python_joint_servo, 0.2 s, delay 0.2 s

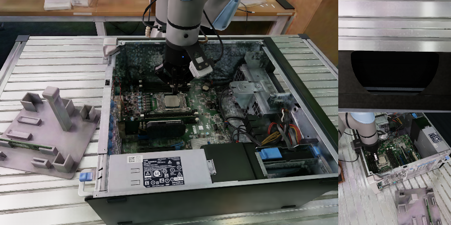R joints 58 -106 152 -136 -90 -32, 284 -24 43, -1 0 -100, 1 100 0, 1. Camera 749 -133 505, -63 13 -77, 13 99 7
arm.servo_j([1.004, -1.845, 2.659, -2.372, -1.573, -0.552])
arm.gripper.move(0.001)

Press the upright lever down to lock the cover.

arm.servo_j([0.998, -1.905, 2.596, -2.248, -1.573, -0.558])
arm.gripper.move(0.000)
